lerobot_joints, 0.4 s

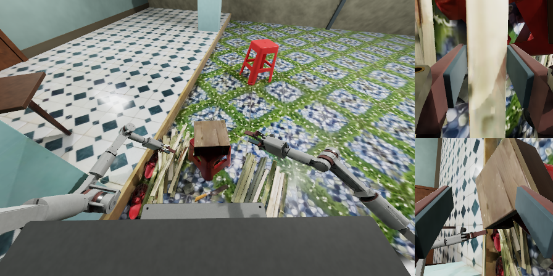R joints 117 -40 -123 -112 55 37 75, 564 -228 533, 72 56 -41, -12 -48 -87, 55. L joints -112 -85 101 -67 -49 78 6, 638 223 271, 9 -65 -75, -20 -75 63, 34. Torso joints 151. Base. Camera 117 0 1095, 61 -2 -79, -2 -100 2
{"right_j1.pos": 117.0, "right_j2.pos": -39.8, "right_j3.pos": -122.9, "right_j4.pos": -112.5, "right_j5.pos": 55.0, "right_j6.pos": 37.2, "right_j7.pos": 74.5, "right_grip.pos": 71, "left_j1.pos": -111.7, "left_j2.pos": -85.1, "left_j3.pos": 101.5, "left_j4.pos": -66.9, "left_j5.pos": -49.1, "left_j6.pos": 77.6, "left_j7.pos": 6.4, "left_grip.pos": 44, "t1.pos": 151.0, "forward.pos": 0.0, "left.pos": 0.0, "turn_left.pos": 0.0}

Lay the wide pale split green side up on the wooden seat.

{"right_j1.pos": 117.0, "right_j2.pos": -39.8, "right_j3.pos": -122.9, "right_j4.pos": -112.5, "right_j5.pos": 55.0, "right_j6.pos": 37.2, "right_j7.pos": 74.5, "right_grip.pos": 71, "left_j1.pos": -115.8, "left_j2.pos": -84.2, "left_j3.pos": 93.9, "left_j4.pos": -59.4, "left_j5.pos": -63.8, "left_j6.pos": 84.0, "left_j7.pos": 12.2, "left_grip.pos": 21, "t1.pos": 151.0, "forward.pos": 0.0, "left.pos": 0.0, "turn_left.pos": 0.0}
